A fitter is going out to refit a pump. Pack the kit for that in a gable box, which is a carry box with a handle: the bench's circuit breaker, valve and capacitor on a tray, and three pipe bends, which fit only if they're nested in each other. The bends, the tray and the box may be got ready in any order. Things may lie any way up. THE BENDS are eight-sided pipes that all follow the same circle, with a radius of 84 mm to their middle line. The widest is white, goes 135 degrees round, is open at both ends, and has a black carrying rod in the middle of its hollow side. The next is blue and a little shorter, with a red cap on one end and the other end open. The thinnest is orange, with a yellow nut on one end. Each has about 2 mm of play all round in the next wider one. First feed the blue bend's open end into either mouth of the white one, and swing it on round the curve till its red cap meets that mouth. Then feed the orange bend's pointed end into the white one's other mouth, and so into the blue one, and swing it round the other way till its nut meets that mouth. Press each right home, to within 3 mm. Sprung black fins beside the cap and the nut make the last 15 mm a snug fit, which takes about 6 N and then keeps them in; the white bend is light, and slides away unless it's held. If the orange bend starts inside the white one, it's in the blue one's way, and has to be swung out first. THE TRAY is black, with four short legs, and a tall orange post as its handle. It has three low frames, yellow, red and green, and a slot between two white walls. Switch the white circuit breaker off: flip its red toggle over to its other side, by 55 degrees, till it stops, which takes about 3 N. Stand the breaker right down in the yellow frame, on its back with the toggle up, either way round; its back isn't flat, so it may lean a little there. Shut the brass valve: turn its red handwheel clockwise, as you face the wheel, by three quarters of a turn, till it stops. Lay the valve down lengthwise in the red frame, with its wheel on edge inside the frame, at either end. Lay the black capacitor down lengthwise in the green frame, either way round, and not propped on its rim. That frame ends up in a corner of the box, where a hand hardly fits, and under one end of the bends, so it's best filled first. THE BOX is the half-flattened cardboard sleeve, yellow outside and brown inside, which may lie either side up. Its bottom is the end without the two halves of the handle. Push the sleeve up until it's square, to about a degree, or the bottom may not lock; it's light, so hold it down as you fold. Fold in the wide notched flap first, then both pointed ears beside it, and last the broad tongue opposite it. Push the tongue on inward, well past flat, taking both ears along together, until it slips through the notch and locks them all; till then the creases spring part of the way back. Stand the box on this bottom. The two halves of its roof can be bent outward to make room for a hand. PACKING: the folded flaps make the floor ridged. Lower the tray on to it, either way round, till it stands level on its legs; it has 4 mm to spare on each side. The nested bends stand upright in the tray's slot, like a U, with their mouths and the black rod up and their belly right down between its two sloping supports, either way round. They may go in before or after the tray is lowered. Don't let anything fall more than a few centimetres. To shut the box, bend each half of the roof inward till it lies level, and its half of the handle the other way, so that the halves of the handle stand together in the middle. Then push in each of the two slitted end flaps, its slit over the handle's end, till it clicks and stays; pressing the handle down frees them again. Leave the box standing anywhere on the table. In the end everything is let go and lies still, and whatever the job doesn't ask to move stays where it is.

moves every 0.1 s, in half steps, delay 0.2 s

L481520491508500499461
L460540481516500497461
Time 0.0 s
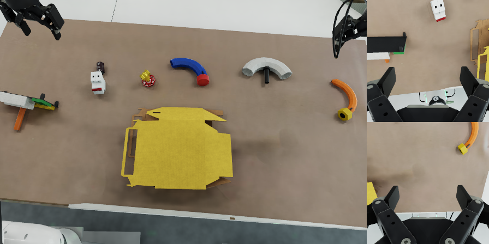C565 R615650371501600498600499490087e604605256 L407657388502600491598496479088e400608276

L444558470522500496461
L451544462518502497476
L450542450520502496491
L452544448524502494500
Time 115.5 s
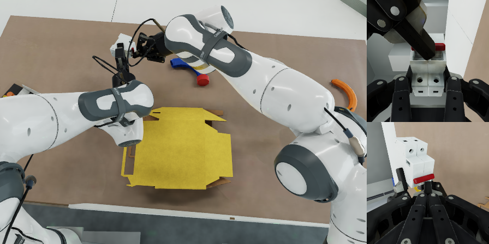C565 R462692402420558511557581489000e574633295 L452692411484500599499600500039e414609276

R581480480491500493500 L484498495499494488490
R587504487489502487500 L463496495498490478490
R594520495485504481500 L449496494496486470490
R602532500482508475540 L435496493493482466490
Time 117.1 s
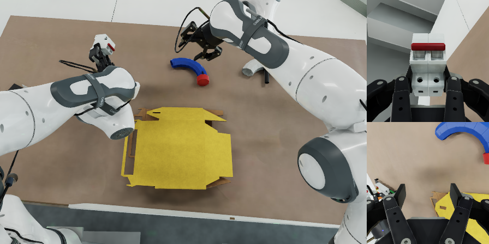C565 R508698410440580508574559467070e584626292 L432693411468511594537593502039e406608274

R582530520486512477500 L452506470496482468490
R592536523484514475500 L445508468495478464490
R574530520486512479500 L456508471496482470490
R576532522488512479500 L454508471496482470490
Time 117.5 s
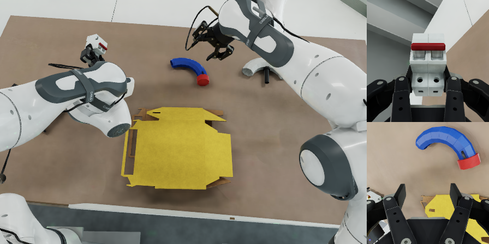C565 R519701412447585507577551461070e585626293 L426692410463515592547588505039e402607273

R580534524488512477500 L451508468498480470490
R590538527486514475500 L445510464497478466490
R574530522488512479500 L453508467498480472490
R578532524488514479500 L451508466498480472490
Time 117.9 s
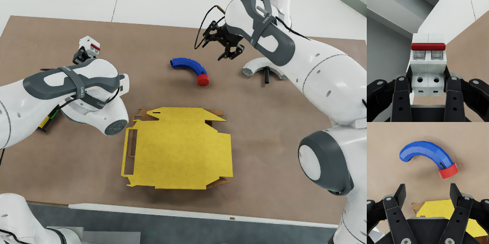C565 R530704415455589506578542455070e586628295 L421693408458519589556582509039e398607272

R584534526488514477500 L449508462498478472490
R596536527488516475500 L445510458500476468490
R578530522490514479500 L455510461498480474490
R580530524490514477500 L457510459500478472490
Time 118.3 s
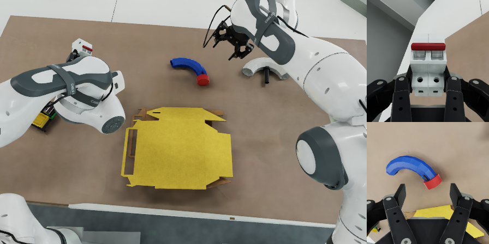C565 R540708418463593505579534449070e587631298 L415694406453523585564575515039e395607271

R586532524488516475500 L456512455500476472490
R596534527488518473500 L452514452500474470490
R580530524490514479500 L461514457498480474490
R582532526492516479500 L460516455500480472490
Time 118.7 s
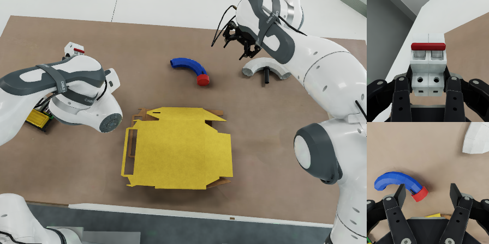C565 R551712421472596504578525443070e587634301 L409695402448527581570568522039e391607269

R588534525492516477500 L458518449502476470490
R594534525490518473500 L456520445502474470490
R600534526490518473500 L453524435503468466490e428510479
R605536530492520473500 L450526428505466462490e424512478
